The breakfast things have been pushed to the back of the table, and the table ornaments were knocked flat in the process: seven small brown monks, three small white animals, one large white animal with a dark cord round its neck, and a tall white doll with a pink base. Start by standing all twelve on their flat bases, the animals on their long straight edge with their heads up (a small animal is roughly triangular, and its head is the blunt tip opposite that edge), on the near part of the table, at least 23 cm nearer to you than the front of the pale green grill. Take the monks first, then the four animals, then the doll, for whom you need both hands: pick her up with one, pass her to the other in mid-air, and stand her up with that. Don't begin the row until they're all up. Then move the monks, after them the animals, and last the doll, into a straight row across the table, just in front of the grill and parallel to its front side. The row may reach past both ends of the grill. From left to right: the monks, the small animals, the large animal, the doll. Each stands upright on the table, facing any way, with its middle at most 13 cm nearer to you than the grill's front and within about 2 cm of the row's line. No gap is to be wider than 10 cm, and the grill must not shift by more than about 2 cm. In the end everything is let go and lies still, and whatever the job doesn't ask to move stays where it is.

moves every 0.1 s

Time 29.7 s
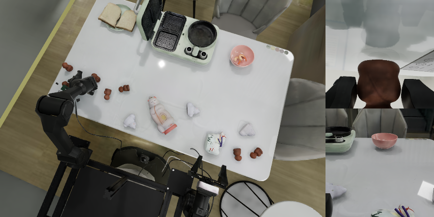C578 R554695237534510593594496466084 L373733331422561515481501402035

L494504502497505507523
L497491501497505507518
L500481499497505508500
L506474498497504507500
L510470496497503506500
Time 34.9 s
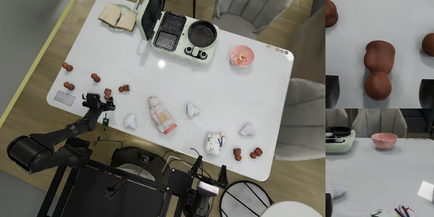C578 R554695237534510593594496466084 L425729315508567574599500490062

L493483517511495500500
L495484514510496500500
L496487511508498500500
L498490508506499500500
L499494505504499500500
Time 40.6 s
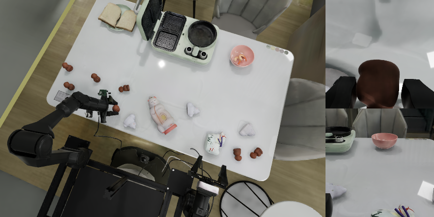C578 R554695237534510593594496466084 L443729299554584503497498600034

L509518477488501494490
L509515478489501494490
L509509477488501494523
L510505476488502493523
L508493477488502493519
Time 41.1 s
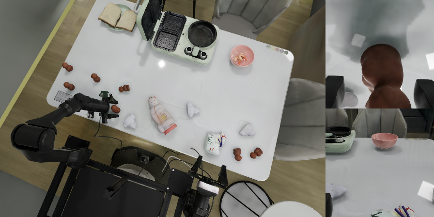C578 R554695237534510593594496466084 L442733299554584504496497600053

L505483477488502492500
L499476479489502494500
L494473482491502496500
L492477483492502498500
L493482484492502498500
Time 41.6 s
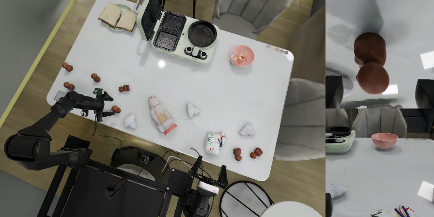C578 R554695237534510593594496466084 L438725301552585508495494600056

L499490481490502497500
L504495479489502496500
L507499478488502495500
L508500478488502494500
L508500478488502494500
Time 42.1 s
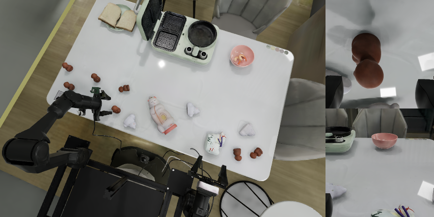C578 R554695237534510593594496466084 L436723301551586509495493600056

L509500478489503494500
L508500480490503495500
L507501484491502496500
L505502488493501497500
L503502492495500498500
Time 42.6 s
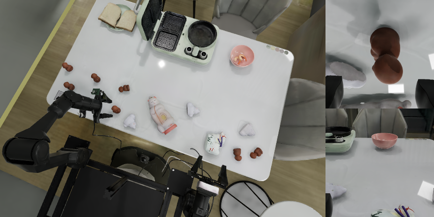C578 R554695237534510593594496466084 L437722297554584502497500600056

L502501495
L501500498
hold
hold
L494486502502499500500
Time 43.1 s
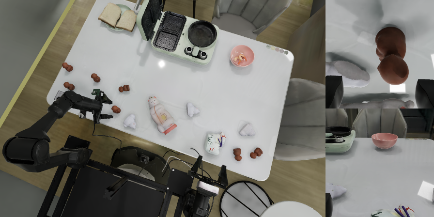C578 R554695237534510593594496466084 L438722296555584500496503600056

L488473505504499500500
L483459515506496501506
L479452524507495502506
L496479542504493501500
L515507556502493499500
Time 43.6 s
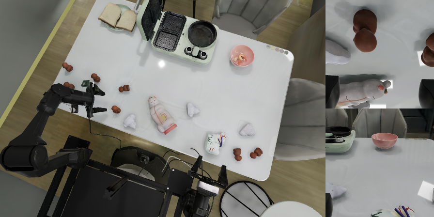C578 R554695237534510593594496466084 L433711305556583506489500599061

L528528564501492499500
L533532567503490498500
L530526559505490498500
L526520549506491499500
L516508532506494500500
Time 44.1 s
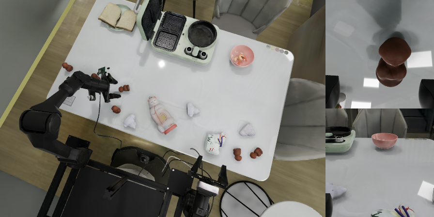C578 R554695237534510593594496466084 L444726325556582510478503598061

L508498520506497500500
L504491512506499500500
L503488510506500500500
L502488509506500500500
L502488509506500501500
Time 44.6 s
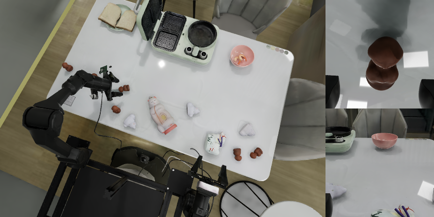C578 R554695237534510593594496466084 L445727328556582511476503597061

L502490507505500501500
L501491505504500500500
L500494503
L499497502
L499499501
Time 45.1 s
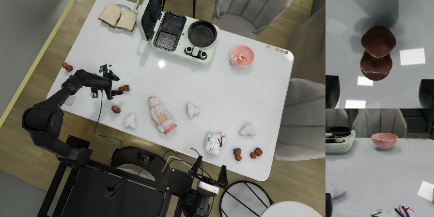C578 R554695237534510593594496466084 L446725329556582514476499597061

hold
hold
hold
hold
L503509500500502501500
L506519500500505501500
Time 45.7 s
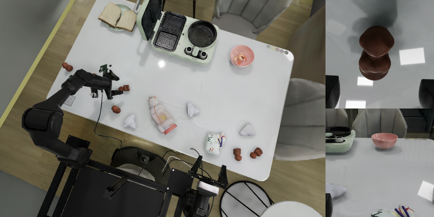C578 R554695237534510593594496466084 L446726329556582515477498597061

L509526499499504501500
L512531498498504500500
L512527498
L510523498
L507515498498500500460
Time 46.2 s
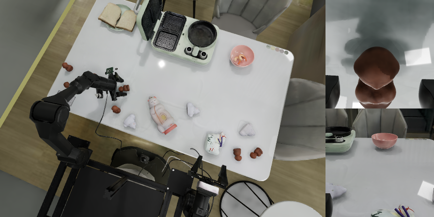C578 R554695237534510593594496466084 L450735330556582513481498598054

L504509497498500500460
L502506496498500500460
L501505496498501500467
L501505496498501500467
L502504495498501500467
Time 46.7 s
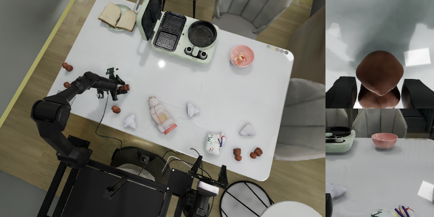C578 R554695237534510593594496466084 L450736330556582513481498598034

L501495496
L501487497498500499490
L502488497
L501489498
L501490499
L501492500
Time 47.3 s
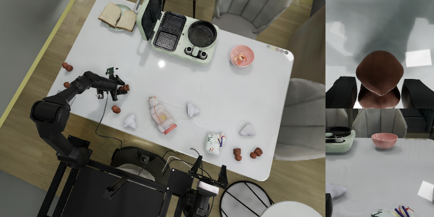C578 R554695237534510593594496466084 L450735329556582511480500598034

L501492500
L501492500
L500494500
L500497500
hold
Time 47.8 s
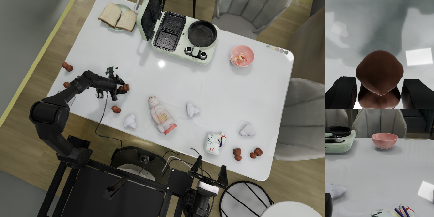C578 R554695237534510593594496466084 L451733329557582511481500598034

hold
hold
L501487501503501501490
L502474501506502501490
L501473504517508505490
L500479507527512509490
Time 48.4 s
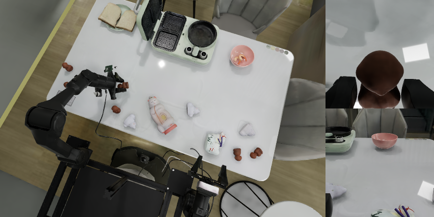C578 R554695237534510593594496466084 L451726330556581515483493598034

L497487508534517515490
L494492509538519519490
L493492511538519522490
L492493512538520524490
L491494514537519526490
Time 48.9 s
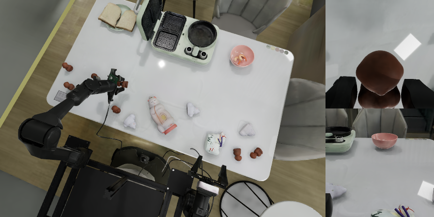C578 R554695237534510593594496466084 L451721331545580540522446581034

L490495514536519529490
L490495514535519532490
L489494515535519534490
L488494515534519537490
L488493516533520539490
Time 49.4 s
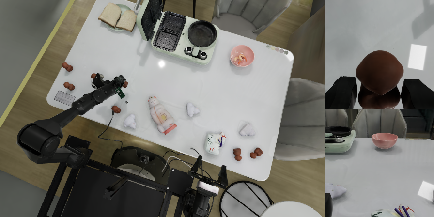C578 R554695237534510593594496466084 L450720331533575558561437547034

L487496516530519542490
L485500515528517543490
L483503513525515545490
L484505512524515546490
L486506512522514544490
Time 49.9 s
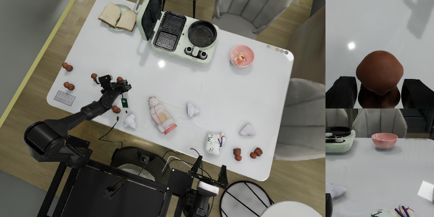C578 R554695237534510593594496466084 L449722333516566574596472505034

L487506512520511540490
L489509512518508530490
L491511512516505522490
L494510511513503513490
L497507511512502508490
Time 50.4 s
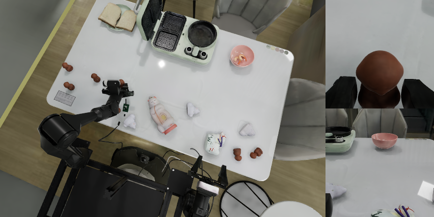C578 R554695237534510593594496466084 L447730333506562578600498493034

L498502511511502506490
L498499511511502505490
L497495511511502505523
L496493510511502505523
L496491510511502505519
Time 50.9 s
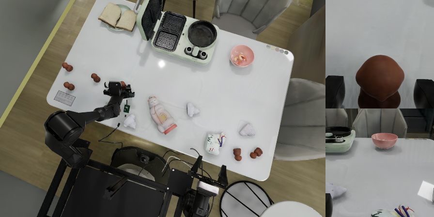C578 R554695237534510593594496466084 L447734333507562578600498492054

L496490510510501505500
L496489511510501505500
L496489511510501506500
L496489511510501506500
L496489510510501505500
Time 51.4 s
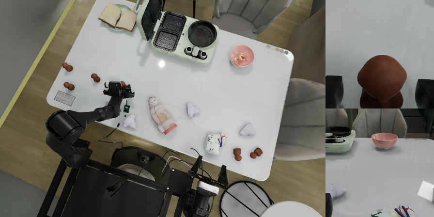C578 R554695237534510593594496466084 L447735334507561579600499492056

L497489509509501503500
L497491507507500502500
L497494504504499501500
L498496502
L498498501
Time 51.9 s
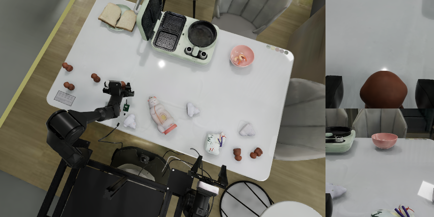C578 R554695237534510593594496466084 L447732336506555583600503491056

hold
hold
R509501502496505502478 L499490491500500501500
R518502503492509504478 L500480482
R533506505486516507490 L500466468499502500500
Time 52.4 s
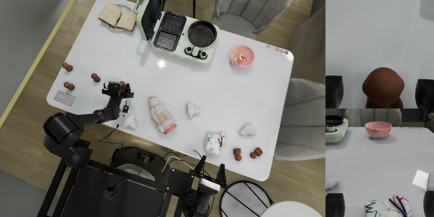C578 R558698237539520590592495461063 L446728332506554584599505490056

R543505506483519508500 L499458459498503498500
R554506508483522510500 L490457452496509491500
R562508508483523511500 L482460449494513484500
R568510508486522511500 L476464446495517482500
R571512508489521511500 L474466445498518483500
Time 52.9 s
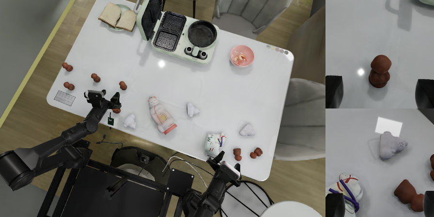C578 R580706239557552563576495435063 L439707313525552582597486479056

R572515507492519510500 L472471443502516491500
R572517506494517509500 L470475442505513498500
R571517506497514506500 L470480445509510507500
R570515506500512504500 L471483447512507512500
R561511505502509502500 L472490457511502513500
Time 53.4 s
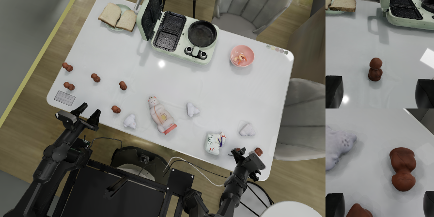C578 R608719241560568543559498420063 L425691291539532586592491462056

R551507504502507500500 L472495467509497511500
R532498502502504498500 L482502483502497506500
R518490501502503497500 L490505495497498502500
R509485501502502496500 L497507501495499500500
R507483501502501496500 L499506503495499499500
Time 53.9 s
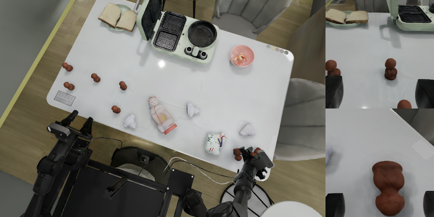C578 R616724241560569540555500417063 L418689284534527590593501464056

R507483501502501496500 L500506503495500500500
R506483501502501496500 L501506503495500500500
R505485500501500496500 L501505503495500500500
R503489499 L500503502497500501500
R501494499
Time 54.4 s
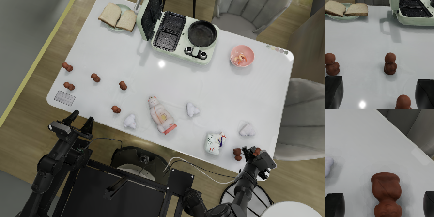C578 R618721242562567541555500417063 L418691285534530589593499465056

R500498499
L500498500
hold
hold
hold
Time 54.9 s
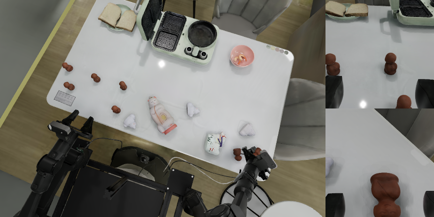C578 R618720242562567541555500417063 L418691285534531589593500464056

R504507501
R509515503500499500500
R512525505500497500500
R514531506501497501500
R513529508
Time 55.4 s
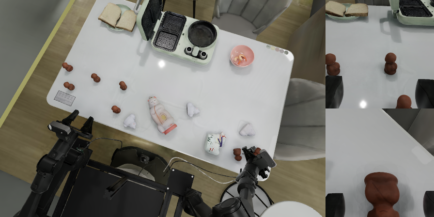C578 R622728242561568541557500418063 L418691285534531589593500464056

R512525510
R510518510
R508514509
R505508507502500499460
R502503505501500499460
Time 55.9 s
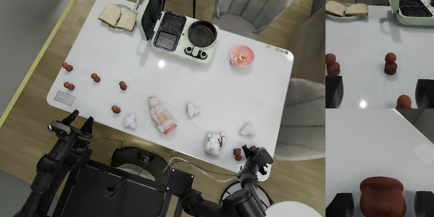C578 R625736245560568542558499418042 L418691285534531589593500464056

R501500504501500499460
R500499504501500499465
R500499504501500499465
R500499504501500499465
R499493502
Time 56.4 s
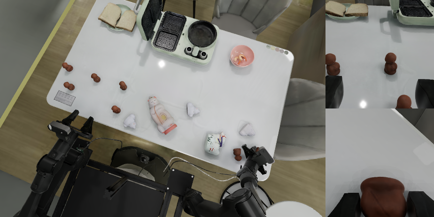C578 R625736245560568542558499418036 L418691285534531589593500464056

R499486500501500501490
R499487499
R499491499
R500495498
R501497498
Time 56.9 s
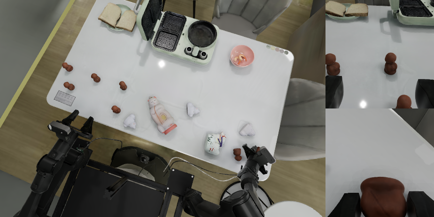C578 R624733246560568543558500419036 L418691285534531589593500464056

R501496498
R501496498
R501497498
R501499499
hold
